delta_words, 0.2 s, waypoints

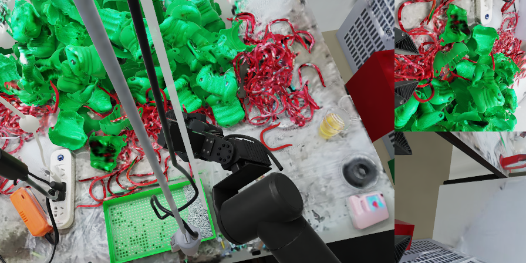R 667 657 517, -28 59 76, 94 0 34, 108. L -71 650 266, -62 62 49, 30 -39 87, 42. Camera 773, 0 93 36, 100 0 0

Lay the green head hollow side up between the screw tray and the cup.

L left 21 up 4 away 4 tipaway 1 ccw 9 tipright 4 close 1
